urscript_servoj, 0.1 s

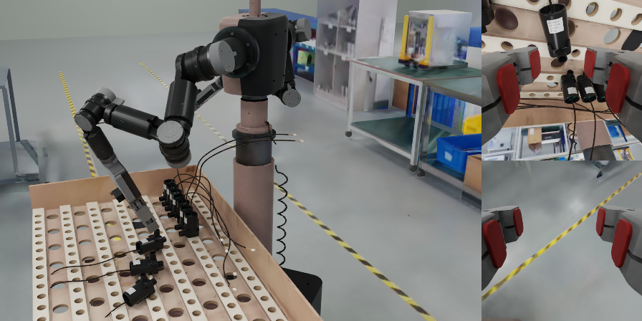R joints -103 88 -120 131 -26 -74 -158, 537 -405 193, 76 1 -65, 2 -100 1, 106. L joints -71 -43 65 -109 -78 110 -58, 156 501 121, -15 -43 -89, 79 -59 16, 66. Torso joints 79. Base. Camera -728 1817 896, 37 -86 -34, -92 -40 0
servoj([-1.8017, 1.5306, -2.1005, 2.2944, -0.4550, -1.2894, -2.7540]) # right
rq_move(0) # right
servoj([-1.2371, -0.7540, 1.1319, -1.8959, -1.3625, 1.9171, -1.0157]) # left
rq_move(95) # left
set_torso([0.079])
set_base([0.000, 0.000, 0.0000])

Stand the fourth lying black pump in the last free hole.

servoj([-1.2647, -0.7406, 1.1700, -1.8617, -1.3491, 1.9078, -1.0928]) # left
rq_move(93) # left
set_base([0.000, 0.000, 0.0001])
